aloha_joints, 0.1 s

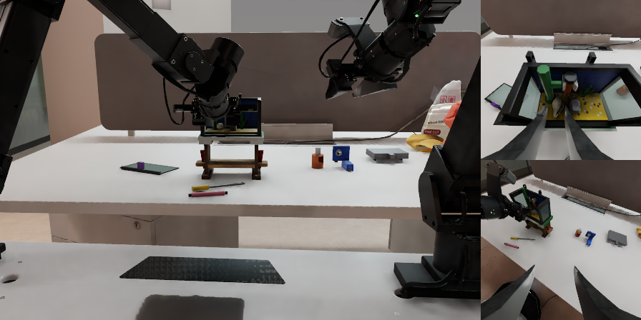R joints 5 61 47 -23 -21 -15, 324 -211 202, 70 42 -57, 52 -86 0, 59. L joints -40 113 76 1 -38 -23, 459 35 125, 87 2 -50, 3 -100 0, 27. Camera -474 -85 264, 97 8 -23, 8 -100 0
[-0.692, 1.972, 1.333, 0.018, -0.659, -0.396, 0.31, 0.091, 1.057, 0.828, -0.395, -0.370, -0.270, 0.68]

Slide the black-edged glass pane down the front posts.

[-0.720, 1.907, 1.278, 0.002, -0.662, -0.392, 0.30, 0.091, 1.057, 0.828, -0.395, -0.370, -0.270, 0.69]
